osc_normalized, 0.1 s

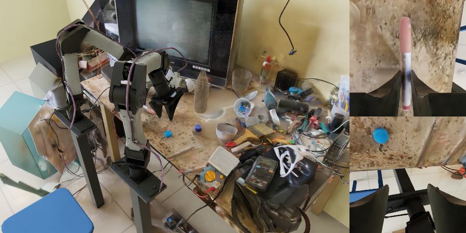R 212 -156 144, 19 -27 -94, 10 -95 29, 60. L 262 57 58, -5 -66 -75, -99 -5 11, 14. Camera -392 -822 894, 54 55 -64, 71 -70 0

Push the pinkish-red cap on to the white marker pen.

[0.029, -0.002, -0.043, 0.041, 0.056, -0.079, -0.39, 0.000, -0.002, -0.009, -0.003, -0.033, -0.009, 1.00]
